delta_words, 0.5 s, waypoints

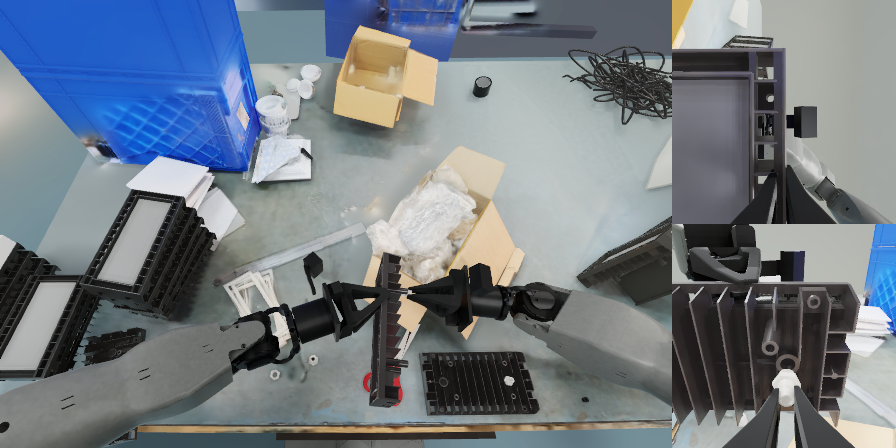R 140 578 215, -99 0 11, 11 1 99, 10. L 72 518 189, 94 1 34, 1 -100 1, 5. Base. Head 0 58. Camera 819, 0 85 53, 100 0 0

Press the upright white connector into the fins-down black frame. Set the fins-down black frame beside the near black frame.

R left 4 down 2 away 1 tipaway 0 close 10 L right 0 close 5 B500500500
